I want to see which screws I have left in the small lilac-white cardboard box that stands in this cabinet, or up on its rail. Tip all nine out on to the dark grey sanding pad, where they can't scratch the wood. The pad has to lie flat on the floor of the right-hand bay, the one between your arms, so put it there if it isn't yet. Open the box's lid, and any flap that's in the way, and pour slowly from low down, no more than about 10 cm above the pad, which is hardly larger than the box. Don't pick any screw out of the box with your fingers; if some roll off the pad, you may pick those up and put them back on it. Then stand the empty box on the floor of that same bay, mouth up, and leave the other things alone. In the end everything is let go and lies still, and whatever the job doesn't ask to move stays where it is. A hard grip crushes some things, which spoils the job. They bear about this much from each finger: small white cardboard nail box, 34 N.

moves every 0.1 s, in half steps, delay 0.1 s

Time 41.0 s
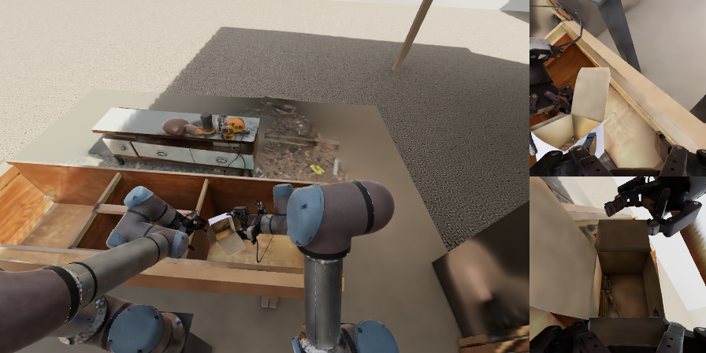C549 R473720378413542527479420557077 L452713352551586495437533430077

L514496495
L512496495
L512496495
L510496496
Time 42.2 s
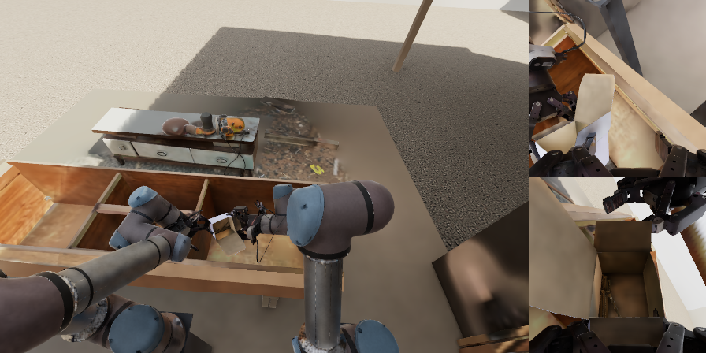C549 R473720378413542527479420557077 L455711351551586495437533430077

L508498496
L508498496
L508498496
L506500496
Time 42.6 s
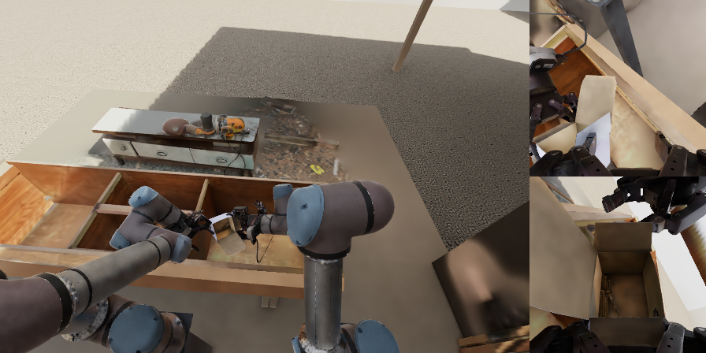C549 R473720378413542527479420557077 L456711351551586495437533430077

L504500496
hold
hold
hold
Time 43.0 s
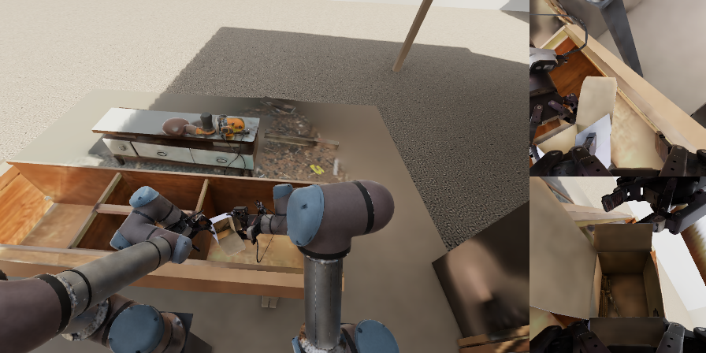C549 R473720378413542527479420557077 L457711351551586495437533430077

L478486535508502506500
L423446611521504519500
L360402676535508534500
L371408660531506531500
L363404644529506531500
L402432594517504523500
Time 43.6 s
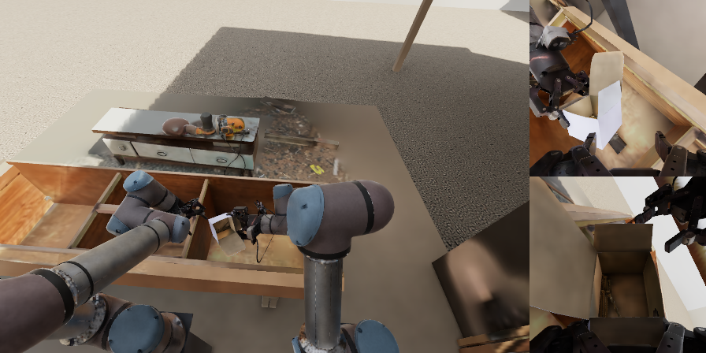C549 R473720378413542527479420557077 L446703367542590503432534435077

L435456557511504515500
L463474532506502508500
L481488515
L490494508
